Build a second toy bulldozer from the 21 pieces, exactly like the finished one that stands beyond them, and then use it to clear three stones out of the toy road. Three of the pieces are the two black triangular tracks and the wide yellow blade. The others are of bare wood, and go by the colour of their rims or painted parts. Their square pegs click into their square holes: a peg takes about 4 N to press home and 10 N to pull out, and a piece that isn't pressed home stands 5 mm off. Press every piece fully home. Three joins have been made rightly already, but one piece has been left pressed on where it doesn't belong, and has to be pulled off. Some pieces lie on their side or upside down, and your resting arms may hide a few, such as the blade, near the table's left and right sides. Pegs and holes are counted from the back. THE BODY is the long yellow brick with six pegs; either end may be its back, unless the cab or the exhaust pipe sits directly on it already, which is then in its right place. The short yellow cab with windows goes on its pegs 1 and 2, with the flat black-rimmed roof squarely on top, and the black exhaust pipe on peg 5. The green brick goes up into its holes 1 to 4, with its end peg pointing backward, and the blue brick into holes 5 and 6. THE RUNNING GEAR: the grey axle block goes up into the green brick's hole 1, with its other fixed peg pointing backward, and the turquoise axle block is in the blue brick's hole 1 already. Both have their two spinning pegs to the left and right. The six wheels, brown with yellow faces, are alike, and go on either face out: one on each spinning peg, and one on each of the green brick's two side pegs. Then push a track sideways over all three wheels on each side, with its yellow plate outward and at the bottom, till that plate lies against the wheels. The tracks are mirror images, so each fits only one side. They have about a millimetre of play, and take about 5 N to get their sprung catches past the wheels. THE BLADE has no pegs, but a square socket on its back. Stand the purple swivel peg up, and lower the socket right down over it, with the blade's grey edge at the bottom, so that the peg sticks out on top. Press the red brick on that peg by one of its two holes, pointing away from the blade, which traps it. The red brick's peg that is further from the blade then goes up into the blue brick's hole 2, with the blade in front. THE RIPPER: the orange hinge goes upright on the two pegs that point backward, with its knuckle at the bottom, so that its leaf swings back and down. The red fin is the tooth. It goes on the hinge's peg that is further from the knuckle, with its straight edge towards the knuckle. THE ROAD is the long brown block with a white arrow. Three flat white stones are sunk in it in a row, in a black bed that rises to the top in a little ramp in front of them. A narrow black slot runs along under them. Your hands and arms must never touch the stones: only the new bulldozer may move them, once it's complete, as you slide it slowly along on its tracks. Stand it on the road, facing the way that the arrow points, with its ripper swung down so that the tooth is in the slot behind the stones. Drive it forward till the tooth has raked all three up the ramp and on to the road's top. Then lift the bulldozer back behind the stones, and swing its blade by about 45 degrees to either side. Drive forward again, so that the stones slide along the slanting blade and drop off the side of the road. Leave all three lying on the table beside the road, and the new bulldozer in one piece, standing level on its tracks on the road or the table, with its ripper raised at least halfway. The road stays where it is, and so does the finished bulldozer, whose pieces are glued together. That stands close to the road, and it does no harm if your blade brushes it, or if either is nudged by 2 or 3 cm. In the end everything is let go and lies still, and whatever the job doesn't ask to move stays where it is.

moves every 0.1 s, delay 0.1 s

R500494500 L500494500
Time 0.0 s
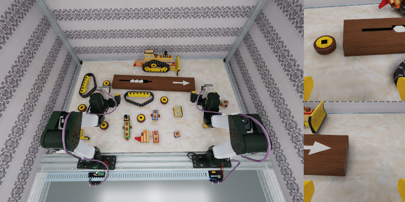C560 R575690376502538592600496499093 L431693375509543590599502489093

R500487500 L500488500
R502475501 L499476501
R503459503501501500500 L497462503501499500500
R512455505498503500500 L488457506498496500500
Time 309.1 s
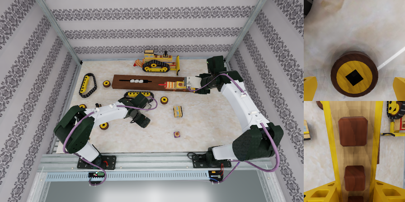C560 R557661367474585546503453588031 L480706339516597519578500437085

L504508505
L503509504
L504509505
L503506504
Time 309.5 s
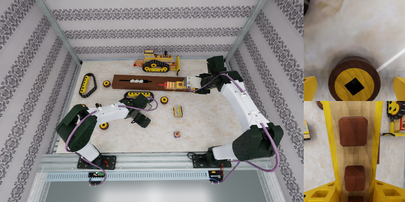C560 R557661367474585546503453588031 L481709340516597520578500437085

L502503503
L502501503
L501500502
L500500501500500500500
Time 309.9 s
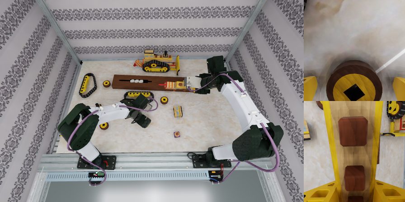C560 R557661367474585546503453588031 L481709340516597520578500437085

hold
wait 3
L500500500500501500460
L500500500500501500460
L500500500500501500460
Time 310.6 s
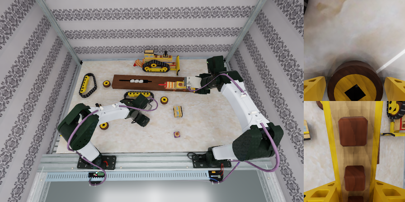C560 R557661367474585546503453588031 L481709340516597520578500437051

L500500500500501500460
L500500500500501500460
L500500500500501500460
hold
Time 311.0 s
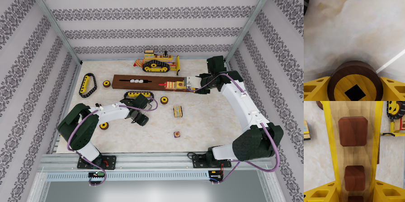C560 R557661367474585546503453588031 L481709340516597520578500437051

hold
hold
hold
R495492498502497501490
R490484496504494503490
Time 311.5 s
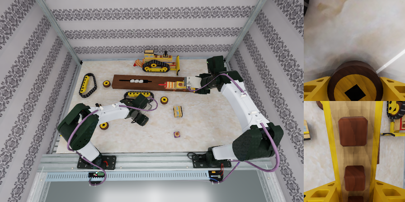C560 R557661367474585546503453588031 L481709340516597520577500437051

R483472492508489505490
R477460489512484506490
R472456483515481507490
R470455478518479508490
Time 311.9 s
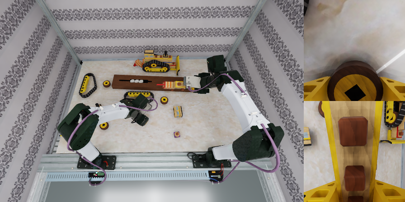C560 R552656366465581547498449586031 L481709340516597520577500437051

R470464475519478508490
R471476475519478507490
R472491474517478506490
R473497475517478506490
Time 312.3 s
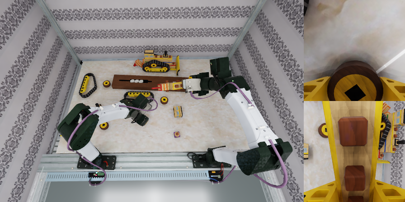C560 R545649359450570551488436576031 L481709340516597520577500437051

R474496475518478507490
R475492475521478507490
R475490474522478508490
R475490473523478508490
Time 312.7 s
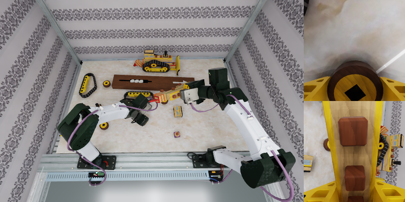C560 R540652353439562549480428567031 L481709340516597520577500437051

R476491472523478507490
R477492471523478507490
R478496471523478507490
R480500470523478508490
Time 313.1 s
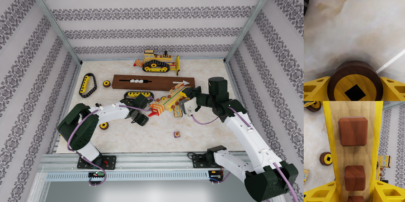C560 R534653345427550546474417550031 L481709340516597520577500437051

R481510470522479507490 L500493500
R483517470522480507490 L500487500
R486512477519484506490 L500486500
R488513478519485506490 L501472500
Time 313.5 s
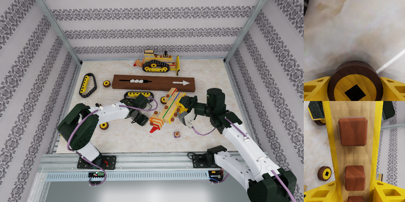C560 R530662335416539537472410532031 L481709340516597520577500437051

R489514478521485506490 L503458501
R491509481518488505490 L503459502
R493507482515490504490 L507452500502501497490
R494501485515491505490 L508451495501501497490
